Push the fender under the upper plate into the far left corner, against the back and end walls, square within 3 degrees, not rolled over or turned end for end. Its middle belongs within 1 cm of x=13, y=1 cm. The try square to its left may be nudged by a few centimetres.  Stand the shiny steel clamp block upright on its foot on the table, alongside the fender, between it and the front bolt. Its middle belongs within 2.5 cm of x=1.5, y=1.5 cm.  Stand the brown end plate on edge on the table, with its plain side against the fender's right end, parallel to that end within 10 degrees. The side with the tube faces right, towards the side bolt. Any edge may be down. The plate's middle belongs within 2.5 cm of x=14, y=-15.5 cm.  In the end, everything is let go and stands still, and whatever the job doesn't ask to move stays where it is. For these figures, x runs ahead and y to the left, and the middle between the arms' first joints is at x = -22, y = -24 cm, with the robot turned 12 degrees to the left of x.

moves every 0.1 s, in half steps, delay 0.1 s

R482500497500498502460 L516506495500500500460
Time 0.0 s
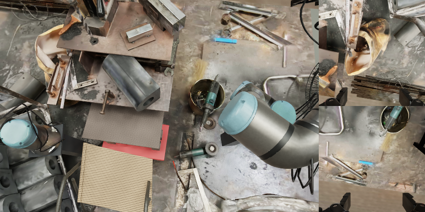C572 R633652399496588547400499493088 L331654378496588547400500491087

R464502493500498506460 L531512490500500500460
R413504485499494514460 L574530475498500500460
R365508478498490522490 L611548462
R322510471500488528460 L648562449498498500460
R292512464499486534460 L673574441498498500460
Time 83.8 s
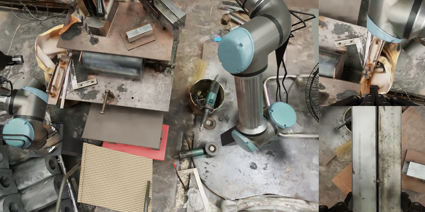C572 R497685438500600499422500437079 L362672350496588547401500490000

R491422485
R495446490
R496468494
R498482498
R498488500
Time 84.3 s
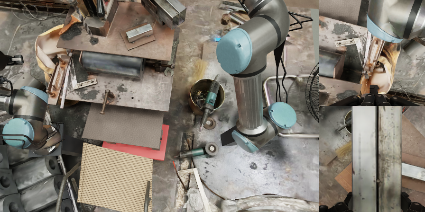C572 R496677436500600499422500437079 L362672350496588547401500490000

R498490500
R498492500
R498494500
hold
hold
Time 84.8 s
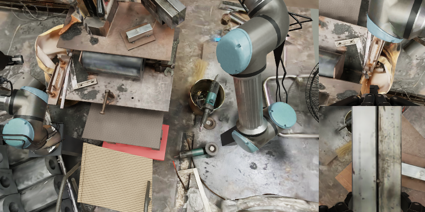C572 R496675436500600499422500437079 L362672350496588547401501490000

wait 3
R497502486500496500490
R492502469500492500490
R479502426500478500490
R469496385502468502490
R456496344502456502490
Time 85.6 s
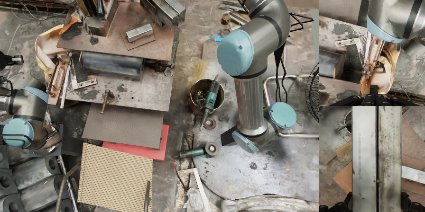C572 R495676433500600499425500434079 L362672350496588547401501490000

R448496316500448502490
R443496297500442502490
R440496287500440500490
R440498283500438500490
R438498281502438500490
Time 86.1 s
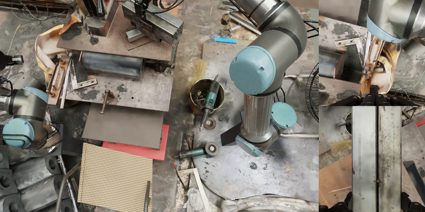C572 R486675402500600499447499415079 L362672350496588547401501490000

R436500287502438500490
R431502292502438502490
R415512317500444502490
R400522338500452502490
R373538376500466500490
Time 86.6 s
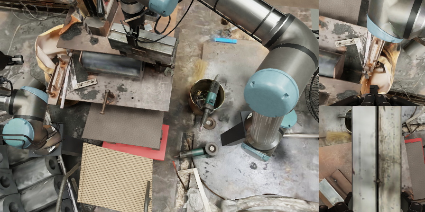C572 R476676375500600500474500404079 L362672350496588547401501490000

R349556406500478500490
R326570437500488500490
R312580460
R324594473
R339606482
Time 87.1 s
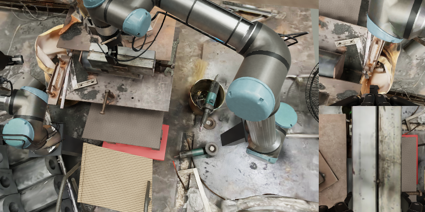C572 R450685361500600500485500401079 L362672350496588547401501490000

R378630489
R416650492
R448652496
R472648498
R488642497
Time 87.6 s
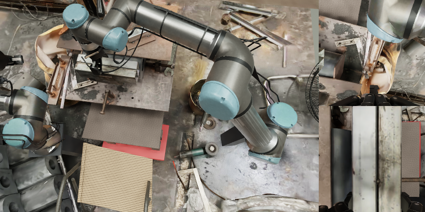C572 R435706359500600500485500401079 L362672350496588547401501490000

R494634500
R498626498
R500620500
R500600498
R502582500
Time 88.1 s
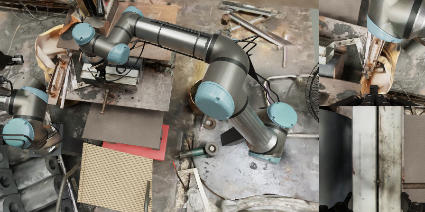C572 R434723359500600500485500401079 L362672350496588547401501490000

R502564500
R500552500
R500536500
R500524500
R500514500500500500514
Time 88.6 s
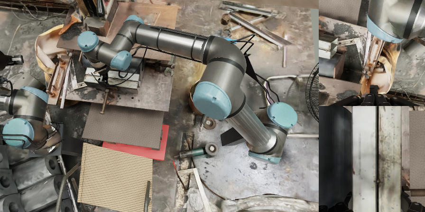C572 R434732359500600500485500401079 L362672350496588547401501490000

R502510498500500500510
R504510498500500498510
R504510498500500498509
R504510498498500498508
R504508500
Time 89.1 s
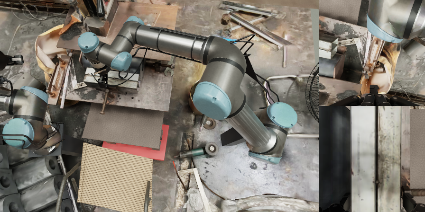C572 R434733359499600500486500401088 L362672350496588547401501490000

R504508500
R504506500
R504506500
R504506500
R504506500
R504506500
R504506500
R504506500
R504506500
R504506500
R504506500
R504506500
R504506500
R504506500
R504488500
R504472500
R506434500
R508400501
R524358502
R540330505
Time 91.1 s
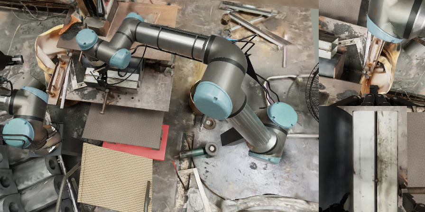C572 R435727359500600499485499401088 L362672350496588547401501490000

R577336516499486518478
R610348526495472536478
R645374539494458552478
R669396549493450564490
R673418571493448568490
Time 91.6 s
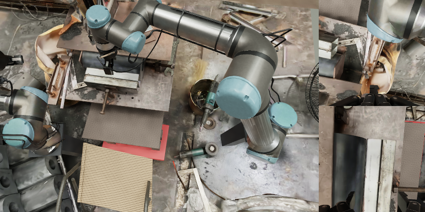C572 R449702363485599496498496400065 L362672350496588547401501490000

R668434589493448568500
R647452619493454560500
R627466646494460552500
R605478674497466546500
R590488695497468542500
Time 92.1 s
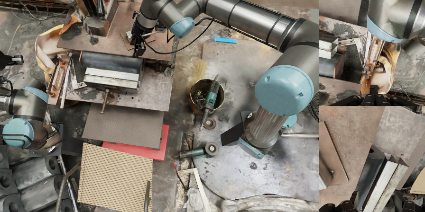C572 R470695378459590486522495403065 L362672350496588547401501490000

R577494702497472540500
R569500704495472536500
R555500671496478530500
R544500638496482524500
R529500590497488516500
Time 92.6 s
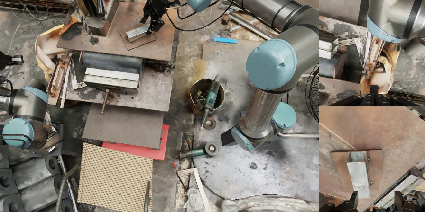C572 R481694407445580477537499407065 L362672350496588547401501490000

R518502554497494510500
R510502529500496504500
R505502514
R504500506
hold
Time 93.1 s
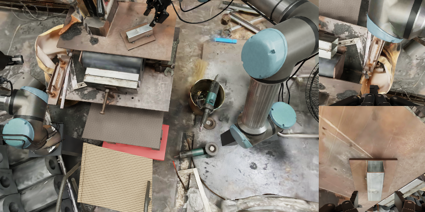C572 R484694416442577474541500409065 L362672350496588547401501490000

hold
hold
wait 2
R488512493498502502500
R479524488
R459544479
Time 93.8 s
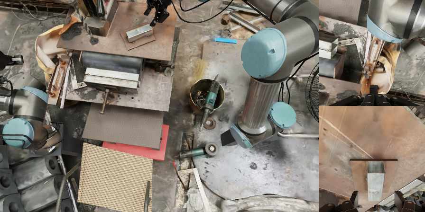C572 R484694416442577474541500409065 L362672350496588547401501490000

R444562470498504502500
R444564470
R446562470
R452556474
R458552477
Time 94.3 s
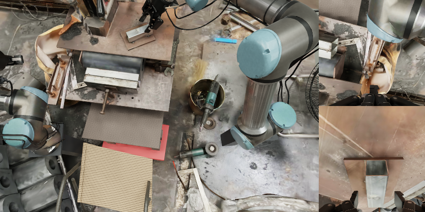C572 R476703412441577474539500408065 L362672350496588547401501490000

R461548481
R465544481
R475534486
R483522491
R490514493500500500460
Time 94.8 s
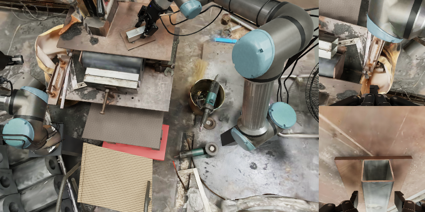C572 R472709410441576474539500408065 L362672350496588547401501490000

R494510496500500500460
R496506496500500500460
R496504498
R498504498500500500460
R498502498500500500460
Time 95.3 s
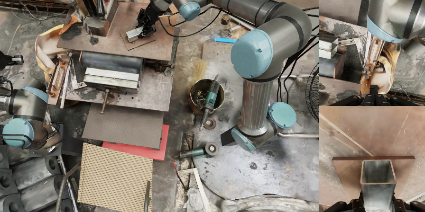C572 R471710410441577475539500408041 L362672350496588547401501490000

R498492498500500500460
R498480498500500500460
R503454490
R507430483
R509418483
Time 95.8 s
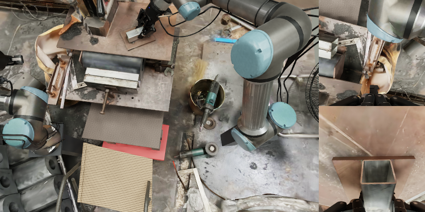C572 R471709409441577474539499408041 L362672350496588547401501490000

R509414483
R507434486
R505452490
R502468496
R500478498
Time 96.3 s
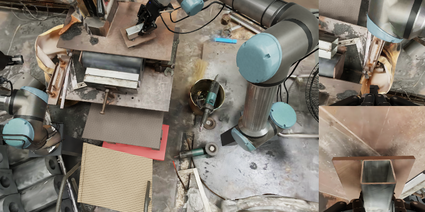C572 R472700407441577474539499408041 L362672350496588547401501490000

R498482500
R498484500
R498486500
R498490500
R498494500
